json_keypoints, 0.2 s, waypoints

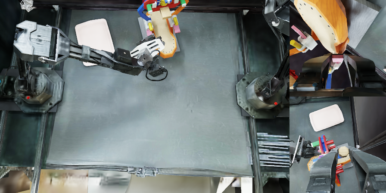R 322 -36 378, 1 70 -71, 100 -2 -1, 17. L 211 3 112, 82 -21 -53, -17 79 -58, 21. Camera -284 22 937, 28 0 -96, 2 -100 1
{"right": {"points": [321.1, -120.0, 463.3, 303.5, -35.1, 378.3, 340.2, -36.0, 377.7]}, "left": {"points": [113.0, 28.3, 175.2, 208.0, 19.1, 99.5, 215.0, -13.8, 123.7]}}

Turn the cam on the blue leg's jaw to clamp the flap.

{"right": {"points": [320.9, -120.9, 463.4, 311.9, -36.1, 378.4, 331.9, -36.6, 378.1]}, "left": {"points": [119.5, 16.4, 182.6, 211.9, 11.8, 105.6, 216.2, -5.7, 114.4]}}
